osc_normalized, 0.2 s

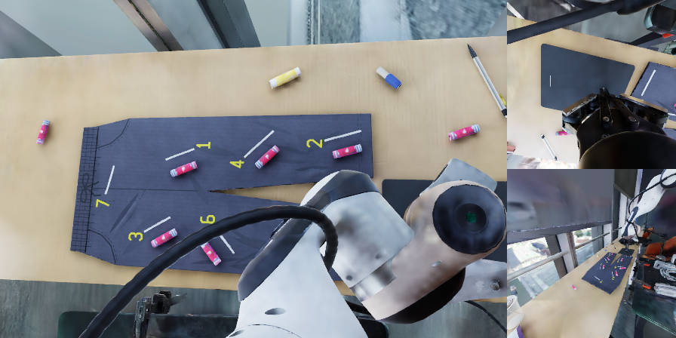R 499 -320 23, 1 -2 -100, -23 97 -2, 1. Camera 454 -191 850, 17 18 -97, 5 -98 -17

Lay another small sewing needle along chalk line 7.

[0.001, 0.002, -0.002, 0.000, 0.000, 0.000, 1.00]
